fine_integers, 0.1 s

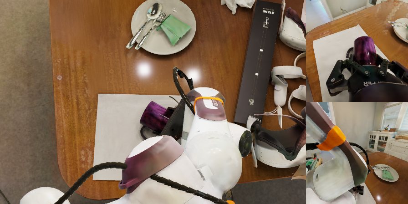R 389 -226 42, 34 62 -71, 88 -48 0, 87. Camera 15 -216 1390, 31 1 -95, 4 -100 0
38894,-22573,4166,-22262,-13174,-9219,8700

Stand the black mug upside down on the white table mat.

38747,-22562,4351,-22249,-13240,-9203,8700
